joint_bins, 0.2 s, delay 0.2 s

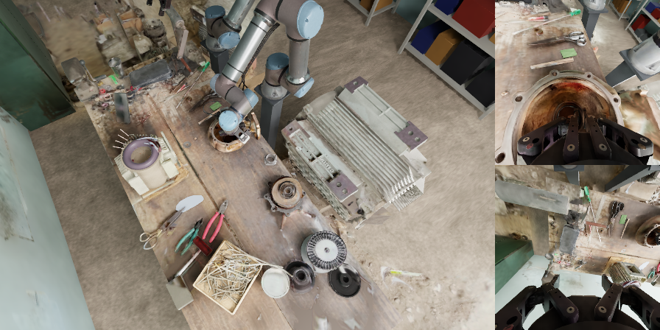R joints 75 -126 111 -105 -84 -13, 374 -183 444, 52 -2 -85, 0 100 -3, 87. L joints 94 -79 121 -112 -106 -61, 380 335 57, -29 -29 -91, -90 40 16, 12. Camera 883 993 1314, -31 -33 -89, -74 67 1

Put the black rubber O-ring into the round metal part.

128 128 128 128 128 128 255 128 117 116 151 128 128 34
